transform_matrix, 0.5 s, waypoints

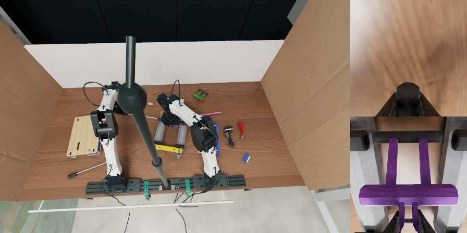R 324 -37 115, -1 2 -100, -22 -98 -2, 16. L 461 282 67, 1 0 -100, 98 -22 1, 18. Camera -149 -35 1010, 51 -3 -86, -5 -100 0
right matrix: 0.976 -0.217 -0.013 0.324 -0.217 -0.976 0.022 -0.037 -0.017 -0.018 -1.000 0.115; gripper: 0.016
left matrix: 0.218 0.976 0.013 0.461 0.976 -0.218 0.003 0.282 0.005 0.012 -1.000 0.067; gripper: 0.018

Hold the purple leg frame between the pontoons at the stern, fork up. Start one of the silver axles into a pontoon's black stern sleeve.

right matrix: 0.978 -0.206 -0.033 0.346 -0.206 -0.978 0.015 -0.041 -0.036 -0.008 -0.999 0.115; gripper: 0.000
left matrix: 0.214 0.977 0.007 0.457 0.977 -0.214 -0.003 0.284 -0.001 0.008 -1.000 0.067; gripper: 0.000
